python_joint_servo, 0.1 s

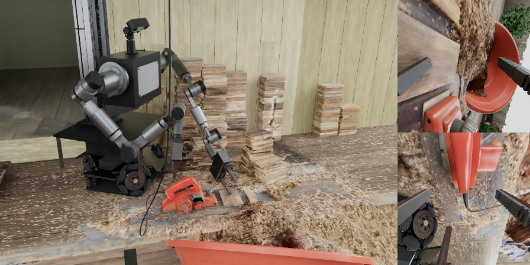R joints 130 -97 -104 -90 4 136 -10, 303 -201 193, -10 -4 -99, 46 -89 -1, 92. L joints -142 -120 -40 -34 3 39 61, 541 -26 71, 66 -58 -48, 36 -31 88, 91. Camera 942 -1615 951, -32 88 -34, 94 34 0
right.servo_j([2.265, -1.700, -1.819, -1.576, 0.061, 2.381, -0.170])
right.gripper.move(0.092)
left.servo_j([-2.486, -2.101, -0.703, -0.586, 0.052, 0.673, 1.070])
left.gripper.move(0.091)

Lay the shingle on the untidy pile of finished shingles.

right.servo_j([2.261, -1.698, -1.823, -1.570, 0.058, 2.380, -0.169])
left.servo_j([-2.476, -2.093, -0.699, -0.566, 0.058, 0.664, 1.072])
left.gripper.move(0.092)
